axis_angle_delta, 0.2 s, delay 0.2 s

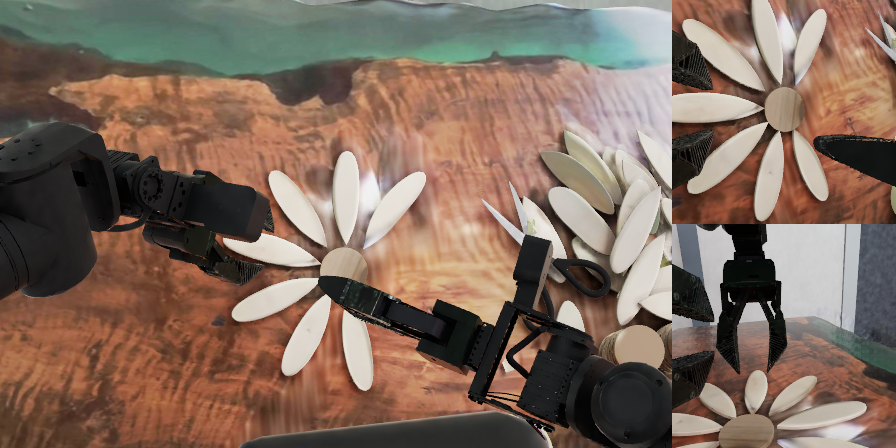R 265 15 104, 44 86 -27, -13 -24 -96, 29. L 326 88 30, -16 -48 -86, -95 32 0, 39. Camera 160 14 1187, 16 -1 -99, -7 -100 0

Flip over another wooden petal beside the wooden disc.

right position: 0.0 0.7 0.0; rotation: -0.32 0.09 0.94 1.3; gripper: 2.9
left position: 0.3 0.1 -2.0; gripper: 3.8
